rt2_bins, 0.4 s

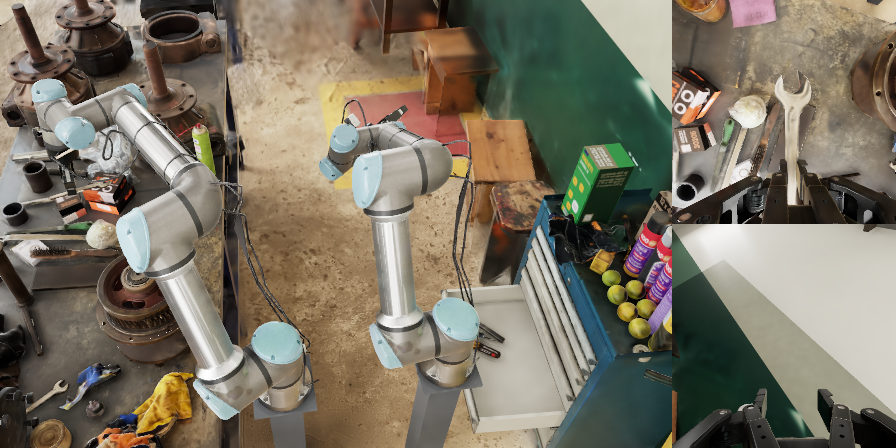R 709 -235 980, 56 -81 17, -56 -22 80, 56. L 497 727 991, -4 13 -99, -97 -24 1, 13. Camera -790 202 2138, 67 -10 -73, -15 -99 0

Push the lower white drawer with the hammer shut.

0 123 110 31 132 154 127 91 128 128 128 128 128 128 255
